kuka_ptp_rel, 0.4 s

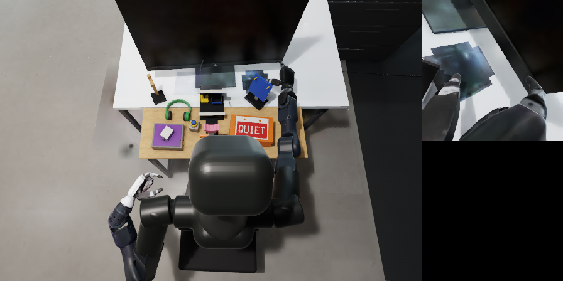R joints -53 -23 4 58 -32 -4 -8, 699 -282 117, 65 45 -61, 75 -47 46, 93, tips 18 66 175, 19 174 184, 0 92 117, -19 97 119, -36 103 117. L joints 41 22 40 -38 -42 -6 -52, 110 232 223, 7 -99 10, 98 9 17, 38, tips -4 90 165, -3 146 176, 10 97 113, 24 100 112, 41 104 109. Camera -16 19 1138, 31 1 -95, 0 -100 -1

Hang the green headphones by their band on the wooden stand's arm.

R: PTP_REL {A1 10.71, A2 -2.26, A3 -2.98, A4 -22.54, A5 2.60, A6 5.90, A7 6.38}
R: GRIP(91.4)
L: PTP_REL {A1 -10.31, A2 0.15, A3 -2.31, A4 3.87, A5 9.45, A6 -0.80, A7 2.30}
L: GRIP(31.5)
L: SET_thumb({thumb_x 0.3, thumb_y 1.4, thumb_z -0.4})
L: SET_index({index_x 0.2, index_y -1.7, index_z -0.3})
